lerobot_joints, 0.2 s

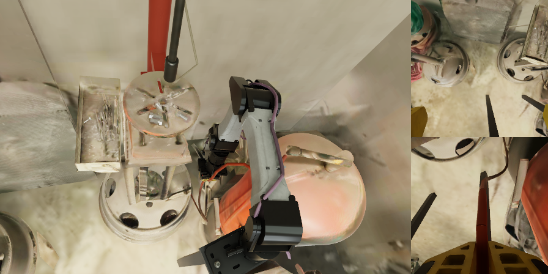R joints -24 183 86 -4 -2 -2, 245 -333 -371, -16 11 -98, -39 -92 -4, 9. L joints 13 78 99 -83 5 10, 280 278 316, 47 2 -88, 2 -100 -1, 94. Camera 48 -12 567, 33 -36 -87, -42 -88 21
{"right_j1.pos": -24.4, "right_j2.pos": 183.0, "right_j3.pos": 85.6, "right_j4.pos": -3.5, "right_j5.pos": -2.1, "right_j6.pos": -1.9, "right_grip.pos": 9, "left_j1.pos": 12.7, "left_j2.pos": 78.3, "left_j3.pos": 98.6, "left_j4.pos": -83.0, "left_j5.pos": 5.2, "left_j6.pos": 10.5, "left_grip.pos": 100}

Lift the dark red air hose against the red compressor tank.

{"right_j1.pos": -23.8, "right_j2.pos": 190.2, "right_j3.pos": 89.9, "right_j4.pos": -4.7, "right_j5.pos": 0.0, "right_j6.pos": -5.2, "right_grip.pos": 0, "left_j1.pos": 12.7, "left_j2.pos": 78.3, "left_j3.pos": 98.6, "left_j4.pos": -83.0, "left_j5.pos": 5.2, "left_j6.pos": 10.5, "left_grip.pos": 100}
